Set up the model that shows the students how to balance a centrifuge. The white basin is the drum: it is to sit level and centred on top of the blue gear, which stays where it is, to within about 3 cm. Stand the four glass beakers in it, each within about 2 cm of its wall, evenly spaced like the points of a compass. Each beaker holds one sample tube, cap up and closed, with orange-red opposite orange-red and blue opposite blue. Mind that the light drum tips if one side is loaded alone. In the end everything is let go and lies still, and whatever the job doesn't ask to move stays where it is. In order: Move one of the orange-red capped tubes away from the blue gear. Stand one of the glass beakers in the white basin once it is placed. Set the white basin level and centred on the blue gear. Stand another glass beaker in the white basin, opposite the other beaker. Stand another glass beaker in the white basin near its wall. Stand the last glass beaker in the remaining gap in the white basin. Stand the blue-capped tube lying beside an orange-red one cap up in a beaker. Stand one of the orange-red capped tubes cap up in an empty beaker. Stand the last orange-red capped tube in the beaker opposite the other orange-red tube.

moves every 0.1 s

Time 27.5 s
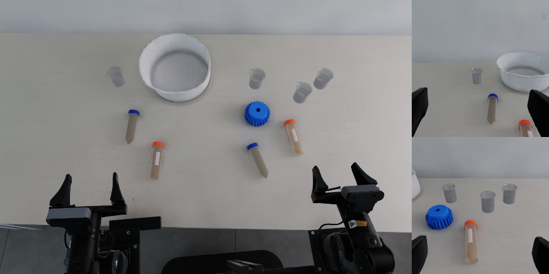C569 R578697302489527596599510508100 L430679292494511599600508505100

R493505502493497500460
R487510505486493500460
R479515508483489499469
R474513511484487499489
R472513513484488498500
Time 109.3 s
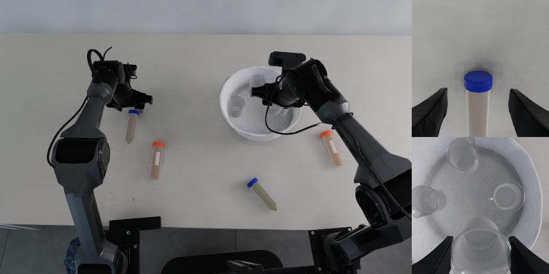C569 R543692347496596529600506493052 L435729360501600505600500490061

R486503488499496499490
R488504490499496499490
R490504491499497499490
R492503493499497498490
R493503494499497499490
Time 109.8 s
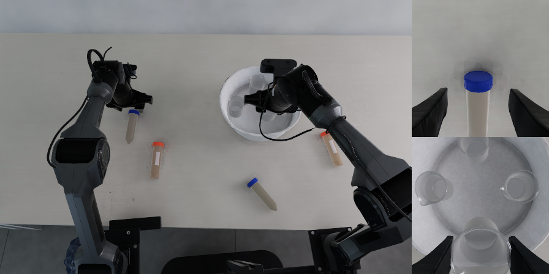C569 R539694343496596527600505497052 L435729360501600505600500490061

R493503495499497498490
R493504494498498498490
R493505494498498498490
R496503496
R498501497
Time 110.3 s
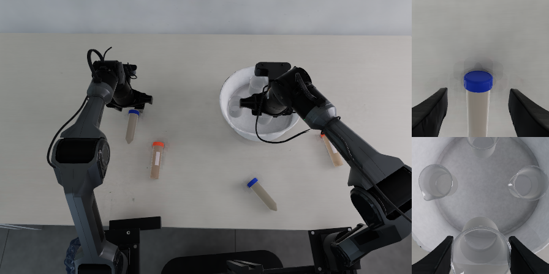C569 R537696342496597525600504499052 L435729360501600505600500490061

R500499498
R500499497
R500499497
R500499497
R500499498
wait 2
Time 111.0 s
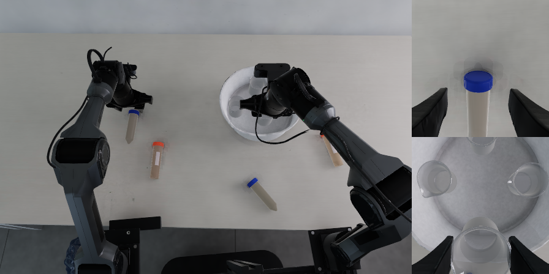C569 R537696341498597524600503499052 L435729360501600505600500490061

hold
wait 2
R499514501497500500490 L500507500499500500493
R499529502495500500490 L500515500498500500493
R499539502493500500490 L500520500497500500500
R499533501494500501490 L500518500
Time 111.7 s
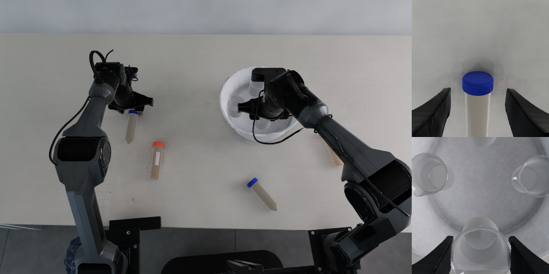C569 R537704341499598519600502499052 L435733359501600501600499490055

R500529502496500501490 L500514501
R500524502 L500512503
R499523502 L500511503
R500521502 L500512502
R500518502 L500512500
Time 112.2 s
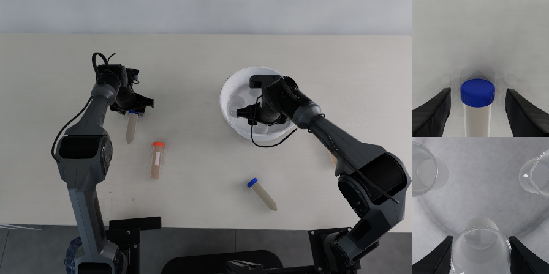C569 R537712341499599516600501499052 L435736360501600502600500490055

R500515502 L500511499
R500513501 L500510499
R501512501 L500510499
R501512501 L500510499
R501513501 L500510498
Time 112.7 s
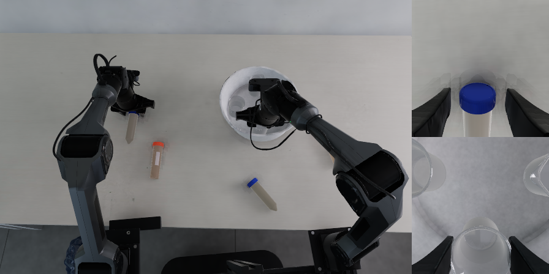C569 R536716341498599517600502500052 L435738360501600502600500490055

R501510501 L500509498
R501507501 L500507498
R501504501 L500506499
R501504501 L500506499
R501503500 L500506499
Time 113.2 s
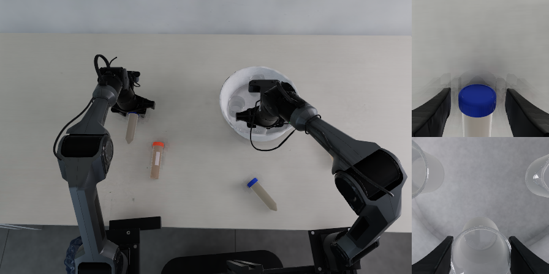C569 R537718342498599517600502500052 L435739360501600502600500490055

R501502500 L500504499
L500503499
hold
hold
hold
hold
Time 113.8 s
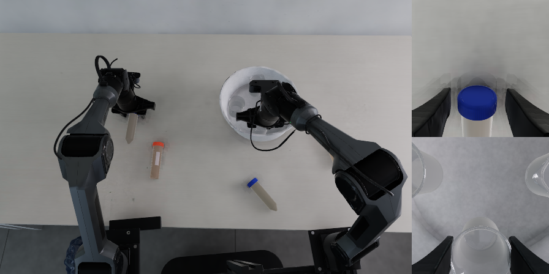C569 R537718342498599517600503499052 L435740360501600501600500490055

R500500500500500500514 L500500500500500500468
R500500500500500500509 L500500500500500500468
L500500500500500500482
L500500500500500500489
L500500500500500500489
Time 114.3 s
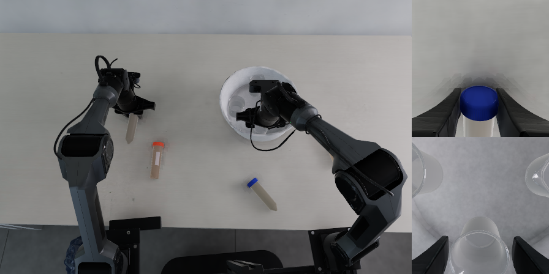C569 R537718342497599517600503499061 L435740360501600501600500490034

L500500500500500500489
R500490500 L501482500502500501490
R500480499 L503464500503500501490
R500475499 L509453501508502502490
R501472498 L515449503511503502490
R501473497501499499500 L521452504513504502490
R501473494501498500500 L525456506515504501490
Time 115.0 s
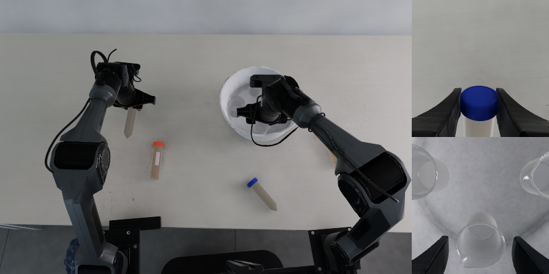C569 R537711342498599516600503499061 L438725360499599513599503488034

R500472492501496500500 L526456507516504501490
R499471490502495500500 L526456507517505501490
R497472486502494501500 L528457508517505500490
R496473482502492502500 L530458508518506499490
R496475481502492502500 L530461508517505499490
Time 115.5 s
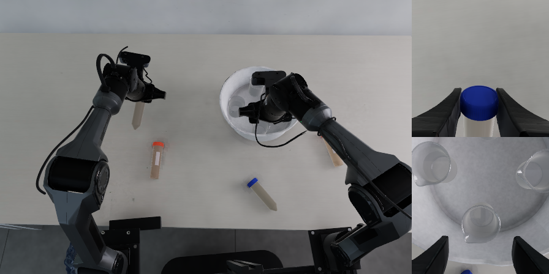C569 R536702338495598519600504505061 L448710362500594533598506481034

R496483478500491500500 L533463508517506498490
R496491475498490498500 L535464509517506498490
R497495475497490497500 L534467509516506498490
R497499474496490497500 L536469509517507497490
R497502474496490498500 L538469509517507496490
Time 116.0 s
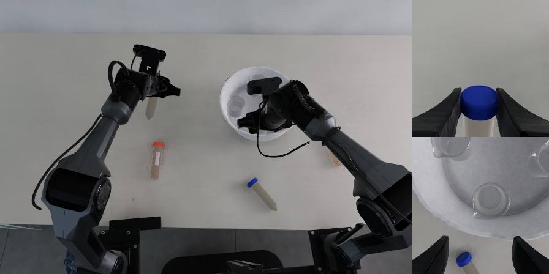C569 R535699331494599516599503517061 L461699365507585551596508474034

R497503475496491498500 L536471508516507496490
R497505475496491498500 L538470508516507495490
R497507475497490498500 L540470508517508494490
R497507476497491498500 L539472508516507494490
R497508478497491498500 L541472508516508494490
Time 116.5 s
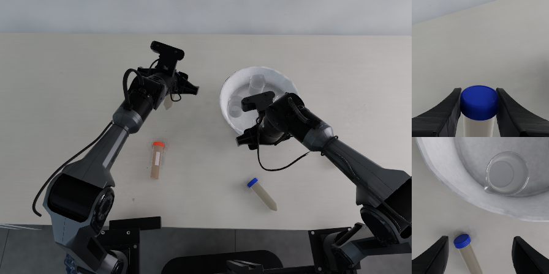C569 R534703322496599509596501528061 L476692368518573566594508466034

R495509480497491498500 L543472508516508493490
R495509482497491498500 L541473508515508493490
R495510483497491498500 L543474508515508492490
R496512483496491498500 L544476508515508492490
R496512484496492497500 L543480508514508492490
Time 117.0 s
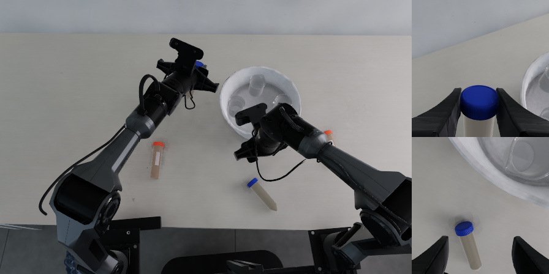C569 R532708315498600504592500539061 L492685371531558575590507457034

R496515485496492497500 L544481508514508491490
R496518485495492496500 L546481509514509491490
R497518486495492496500 L544480508513508491490
R497519486494492496500 L545480508514509490490
R497520486494492496500 L547479508515509489490
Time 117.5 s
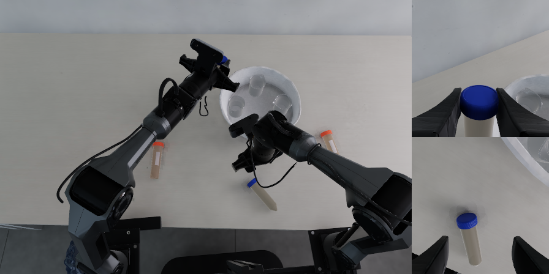C569 R531715310503600497588499547061 L508682374545542579585505448034

R497519487495493496500 L544481508514509489490
R497521487495492496500 L546483508513509489490
R497523487495492496500 L545485507513509488490
R497523488495493497500 L543487506512508489490
R498516491497495498500 L531487503509506492490
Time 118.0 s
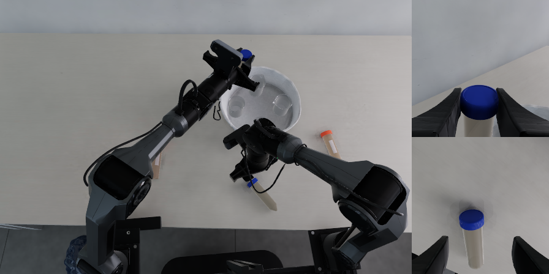C569 R530723306508599490584499555061 L524682377558525578580502440034

R498513492497496498500 L526488502508505493490
R498512493498496498500 L523489503507505492490
R498512493498496499500 L523490503507505493490
R498511493498496499500 L522491501506505493490
R499509494498496499500 L520490500506504494490
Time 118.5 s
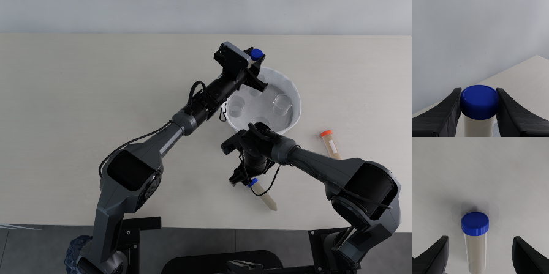C569 R530728304509599489581499558061 L531684378563516576577501436034

R499507495498497499500 L517489500505503494490
R499507495498497499500 L516488500505503495490
R499507495499497499500 L514488500505503495490
R499507494499497499500 L514488500505503495490
R499506494 L513488499504503495490
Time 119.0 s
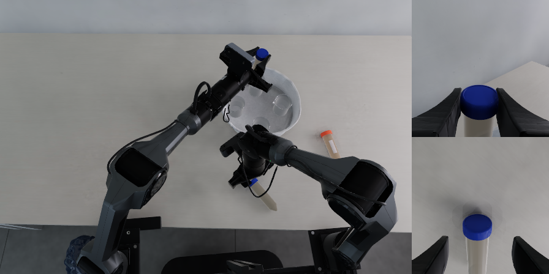C569 R530730303510599488580499560061 L535685379566512574575501434034

R500504495 L511488498503502496490
R500502496 L509487497503502497490
R500501497 L507486497503501497490
R500501497 L507486497503501497490
R500501497 L507486497503501497490
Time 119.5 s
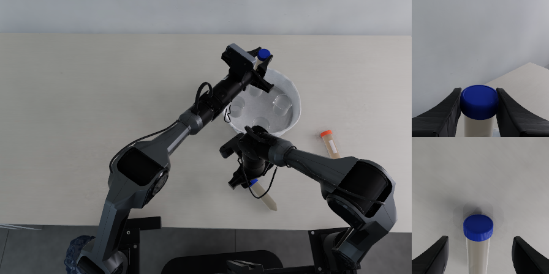C569 R530730303510599488579499561061 L536685379567510574574500433034

R499501497 L506487498502501497490
R500501498 L504489498502501498490
L502492499
L501496499
L501497500
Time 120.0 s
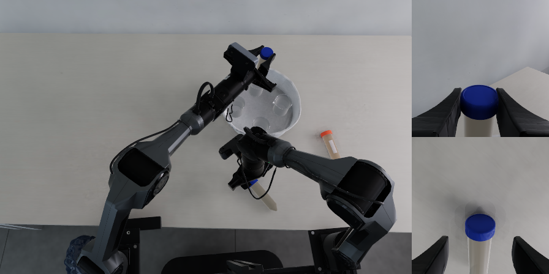C569 R529731303511599487579499561061 L538683379567508573574501432034

L500497500
L500498500
hold
hold
R501507499500500500493 L500514500499500499490
R502515498499500500493 L500529500
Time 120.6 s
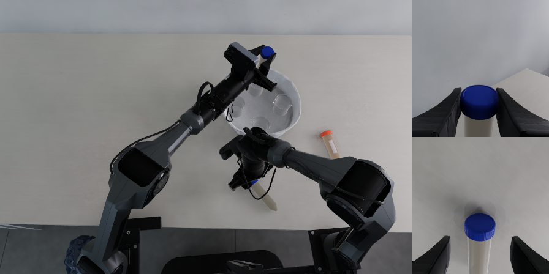C569 R530732302511599487579499561056 L538682379568506573573500432034

R502519498 L499540500
R500514499 L498541501
R500511499 L498538501497499501490
R500510499 L497531501
R501509499 L497527501
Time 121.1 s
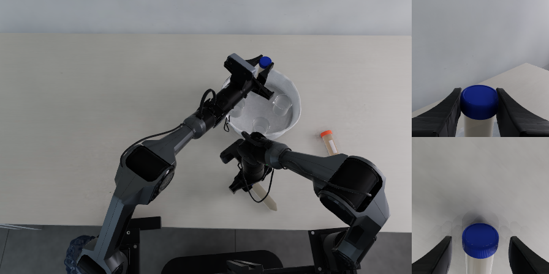C569 R531738301511598486579500561054 L538693378568506573573498432034

R500508499 L497526500
R500507500 L497524500
R500506500 L497522501
R500505500 L497521501
R500504500 L497520501
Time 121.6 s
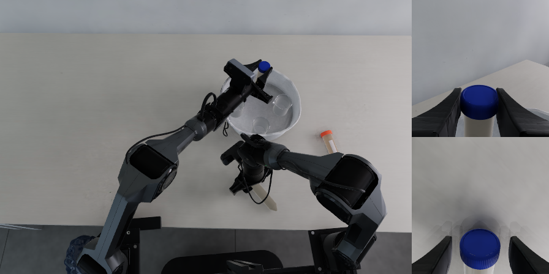C569 R531740301511598486579500562054 L538699378568506573573498432034

R500504499 L497520501
R500504499 L496519500
R500503500 L496517500
R499501500 L496514500
L496511501
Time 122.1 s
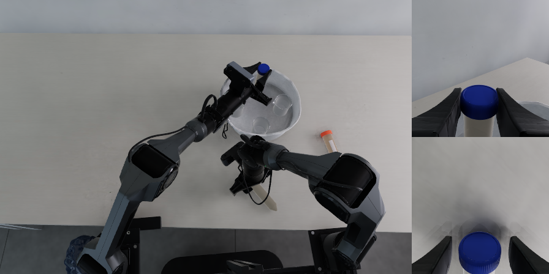C569 R531742301511598486579500561054 L538701378568506573573498432034

L497511501
L497511501
L497511501
L497509501
L497506500
L498503500
